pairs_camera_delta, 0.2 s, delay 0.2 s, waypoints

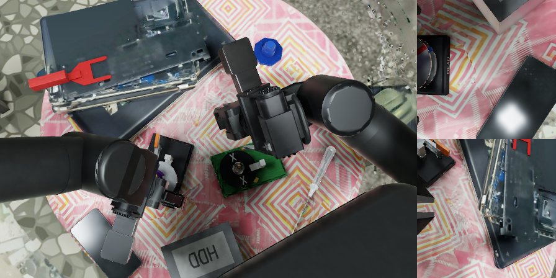R 32 -51 787, -33 -12 94, 88 -40 25, 12. L -118 112 840, 0 21 98, -96 -28 6, 107. Camera 910, 0 -21 -98

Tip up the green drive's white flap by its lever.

R: position x=+68 y=+99 z=+29 rotation rx=-20.1 ry=+20.2 rz=+1.8 grip=-12 | L: position x=+0 y=+1 z=+0 rotation rx=-0.2 ry=+0.1 rz=+0.0
